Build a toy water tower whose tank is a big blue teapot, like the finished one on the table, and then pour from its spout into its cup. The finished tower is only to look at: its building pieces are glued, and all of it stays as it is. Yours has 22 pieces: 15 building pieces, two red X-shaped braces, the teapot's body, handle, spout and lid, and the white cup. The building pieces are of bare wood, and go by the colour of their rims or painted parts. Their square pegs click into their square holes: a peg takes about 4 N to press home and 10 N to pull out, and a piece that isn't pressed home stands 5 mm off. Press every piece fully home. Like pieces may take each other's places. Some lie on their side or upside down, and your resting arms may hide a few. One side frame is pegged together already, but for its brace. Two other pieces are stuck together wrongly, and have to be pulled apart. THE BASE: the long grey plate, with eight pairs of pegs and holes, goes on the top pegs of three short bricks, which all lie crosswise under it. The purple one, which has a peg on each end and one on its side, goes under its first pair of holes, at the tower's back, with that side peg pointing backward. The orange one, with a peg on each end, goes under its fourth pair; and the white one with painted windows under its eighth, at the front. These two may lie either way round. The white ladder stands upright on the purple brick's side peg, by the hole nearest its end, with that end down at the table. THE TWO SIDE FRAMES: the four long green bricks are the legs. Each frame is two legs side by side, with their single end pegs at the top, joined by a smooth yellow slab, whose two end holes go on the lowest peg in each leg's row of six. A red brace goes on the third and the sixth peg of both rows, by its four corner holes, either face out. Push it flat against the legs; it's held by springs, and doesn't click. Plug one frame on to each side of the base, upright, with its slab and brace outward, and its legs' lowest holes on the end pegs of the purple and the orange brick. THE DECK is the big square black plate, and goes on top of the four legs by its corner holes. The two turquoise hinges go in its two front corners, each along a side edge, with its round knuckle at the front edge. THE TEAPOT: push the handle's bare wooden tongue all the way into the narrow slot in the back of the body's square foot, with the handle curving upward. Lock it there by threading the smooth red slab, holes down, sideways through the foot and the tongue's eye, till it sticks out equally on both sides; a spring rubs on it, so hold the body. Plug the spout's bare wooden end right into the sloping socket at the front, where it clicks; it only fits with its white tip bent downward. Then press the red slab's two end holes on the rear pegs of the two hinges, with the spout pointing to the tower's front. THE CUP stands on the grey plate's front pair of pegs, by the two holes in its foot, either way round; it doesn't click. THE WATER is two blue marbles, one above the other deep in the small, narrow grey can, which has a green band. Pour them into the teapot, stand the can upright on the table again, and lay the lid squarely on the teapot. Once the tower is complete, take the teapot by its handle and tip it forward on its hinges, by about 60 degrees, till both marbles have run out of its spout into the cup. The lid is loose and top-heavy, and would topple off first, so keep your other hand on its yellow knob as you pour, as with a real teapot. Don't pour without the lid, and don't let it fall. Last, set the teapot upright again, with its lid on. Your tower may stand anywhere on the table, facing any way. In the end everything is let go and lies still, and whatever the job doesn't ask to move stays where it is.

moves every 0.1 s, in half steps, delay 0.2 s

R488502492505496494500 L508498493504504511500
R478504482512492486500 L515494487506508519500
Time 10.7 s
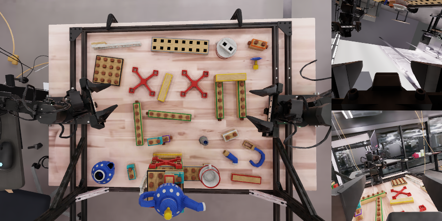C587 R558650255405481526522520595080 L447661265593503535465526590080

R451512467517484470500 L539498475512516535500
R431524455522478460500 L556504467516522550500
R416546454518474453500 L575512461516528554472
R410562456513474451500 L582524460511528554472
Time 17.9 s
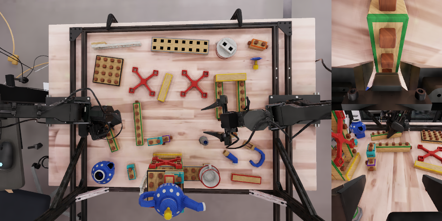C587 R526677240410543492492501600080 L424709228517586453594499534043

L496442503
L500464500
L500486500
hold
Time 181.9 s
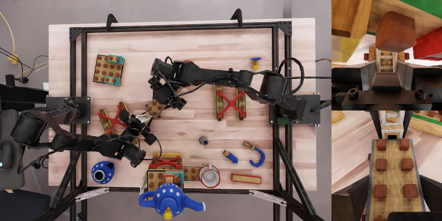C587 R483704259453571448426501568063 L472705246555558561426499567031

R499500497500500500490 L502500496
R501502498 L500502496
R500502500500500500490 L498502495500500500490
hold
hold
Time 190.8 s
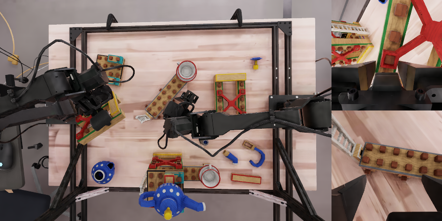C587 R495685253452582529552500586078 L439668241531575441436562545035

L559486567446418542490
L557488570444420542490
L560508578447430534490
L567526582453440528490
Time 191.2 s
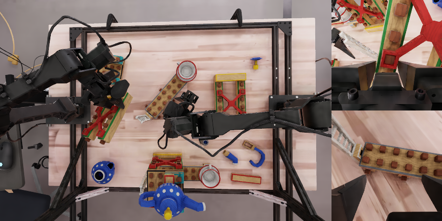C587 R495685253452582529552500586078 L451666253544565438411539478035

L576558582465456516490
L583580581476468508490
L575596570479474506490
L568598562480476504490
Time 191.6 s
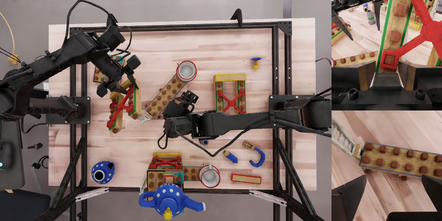C587 R495685253452582529552500586078 L464674269557556440423510437035

L553578533486484502490
L541556511491490500490
L528530498
L516516495
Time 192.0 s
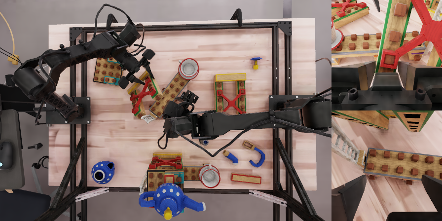C587 R495685253452582529552500586078 L476692279563551442433500426035

L506504496
hold
hold
hold
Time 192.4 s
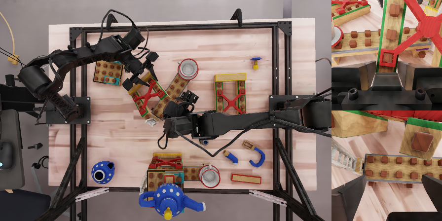C587 R495685253452582529552500586078 L479695278564550442433499425034

hold
L505500498501496498490
L511502496501490498490
L515504492500486500490
L519504489500484500490
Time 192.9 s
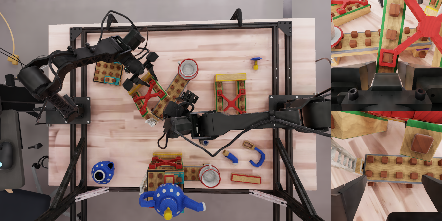C587 R495685253452582529551500586078 L479696277565550443435499424033

L516504490500486500490
L511502492499488497490
L505500498498494499490
hold
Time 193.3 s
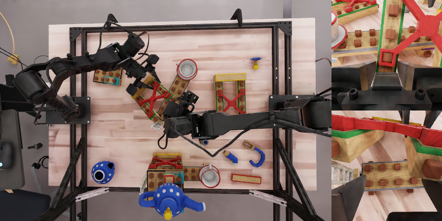C587 R496685253452583529551500586078 L482697275570550450443499418033

L504498502
hold
hold
hold
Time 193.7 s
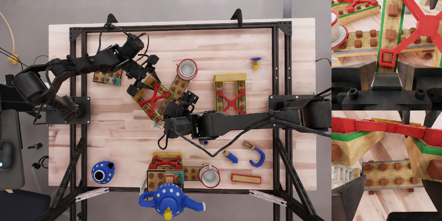C587 R496685253452583529551500586078 L483697275571550451444498417033

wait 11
L501500494500494500490
L502502487500488500490
L504500482500484500490
L505500480500484500490
L502502487500490500490
L501500494
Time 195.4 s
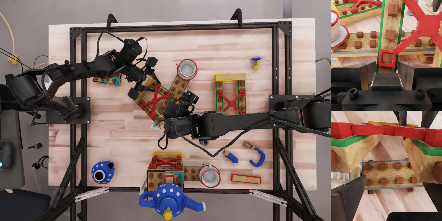C587 R496685253452583529551500586079 L483696273575550457451499413033

hold
L499502497
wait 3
L499502497
L500504496
L502504496
L499504497
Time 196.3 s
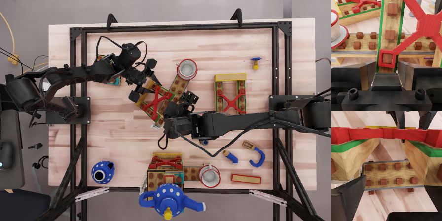C587 R496685253452583529552500586079 L484696272577550460454499411033

L504502495
L508502493
L509502491
L507500495
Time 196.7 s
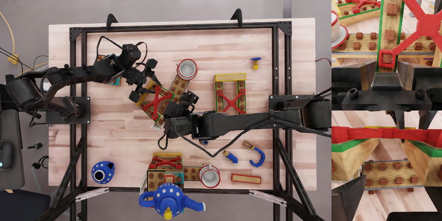C587 R496686253452583529552500586079 L484696272577550460454499411033

L504500495
hold
hold
hold
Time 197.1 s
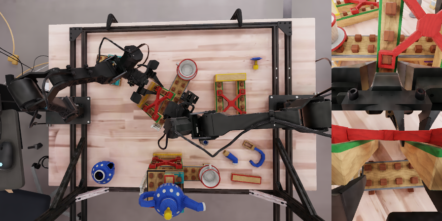C587 R496685253452583529552500586079 L486696271576550459454499411032

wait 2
L500502500500500500514
L498502499500500500514
L497500501500500500511
L493500501
L475486514
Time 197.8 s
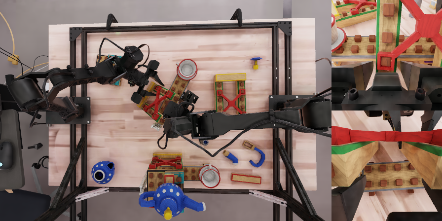C587 R495685253451582529552500586079 L486697270576550459453499412044

L457474524
L449468526
L450470524
L468482515
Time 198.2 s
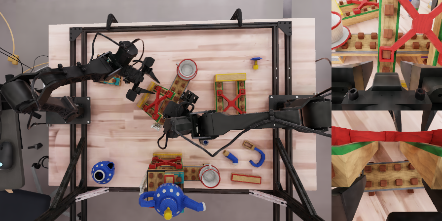C587 R495685253451582529552500586079 L480693274577550460454499411045

L487492505
hold
hold
hold
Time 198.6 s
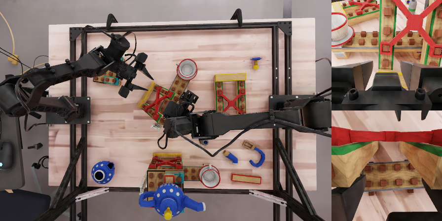C587 R495685253452582529552500586079 L475690276577550460453500412045

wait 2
L505486503501500507505
L512474503505500512505
L522478500516502530500
L529488494524504547500
L526506488532508553500
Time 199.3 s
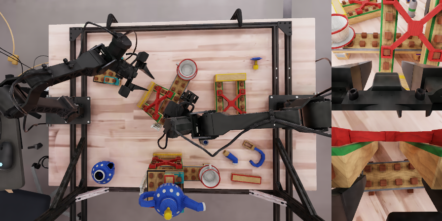C587 R495685253452583529552500586079 L477687276573556460453499412049

L514528485533510554500
L515534487525508535500
L517532488513504515500
L516534490
